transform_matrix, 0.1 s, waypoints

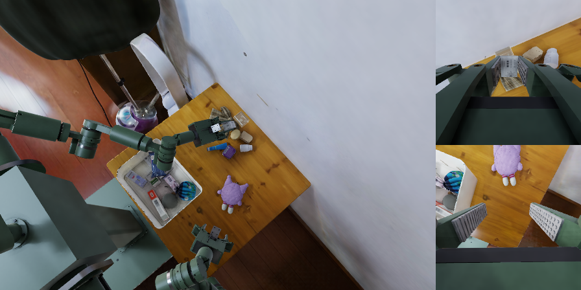R 368 -316 173, 23 11 -97, 42 -91 0, 78. L 697 -10 91, 75 -9 -65, -30 -93 -22, 29. Camera 391 -299 1239, 18 21 -96, 77 -64 0
right matrix: 0.879 0.417 0.231 0.368 0.403 -0.909 0.107 -0.316 0.255 -0.001 -0.967 0.173; gripper: 0.078
left matrix: 0.585 -0.303 0.752 0.697 -0.366 -0.926 -0.088 -0.010 0.723 -0.224 -0.653 0.091; gripper: 0.029

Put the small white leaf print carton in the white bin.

right matrix: 0.877 0.422 0.231 0.368 0.409 -0.907 0.102 -0.316 0.252 0.005 -0.968 0.173; gripper: 0.079
left matrix: 0.582 -0.310 0.751 0.691 -0.370 -0.924 -0.094 -0.010 0.724 -0.223 -0.653 0.114
